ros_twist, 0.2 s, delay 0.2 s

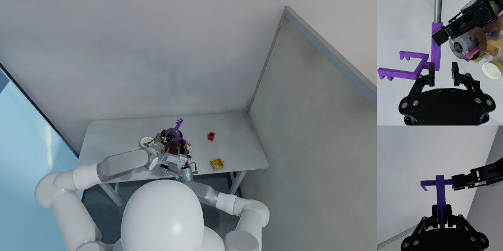R 512 -42 301, 71 14 69, -70 17 69, 14. L 505 7 332, 73 -35 -58, -44 42 -80, 25. Camera -57 -51 1142, 63 -3 -78, -3 -100 1

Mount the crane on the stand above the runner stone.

right_twist: {linear: {x: -0.006, y: 0.016, z: -0.003}, angular: {x: -0.34, y: -0.14, z: -0.10}}
right_gripper: {position: 0.000}
left_twist: {linear: {x: 0.000, y: 0.000, z: 0.000}, angular: {x: 0.00, y: 0.00, z: 0.00}}
left_gripper: {position: 0.026}
